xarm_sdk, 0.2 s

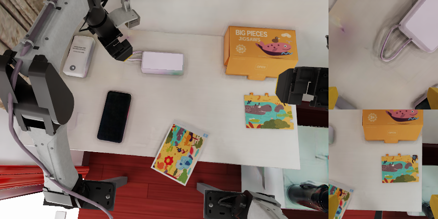R 271 -280 310, 47 1 -88, 2 -100 -1, 94. L 460 169 101, 7 -18 -98, -76 -65 6, 93. Camera 97 -7 698, 26 2 -97, 8 -100 0
right.set_servo_cartesian([270.7, -279.8, 310.5, -179.5, -27.8, 0.8])
right.set_gripper_position(850)
left.set_servo_cartesian([460.3, 169.3, 100.8, 176.2, -10.6, -48.9])
left.set_gripper_position(844)

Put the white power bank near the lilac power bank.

right.set_servo_cartesian([270.9, -279.8, 310.7, -179.5, -27.9, 0.8])
left.set_servo_cartesian([458.8, 214.0, 112.8, 177.8, -10.0, -35.7])
left.set_gripper_position(850)
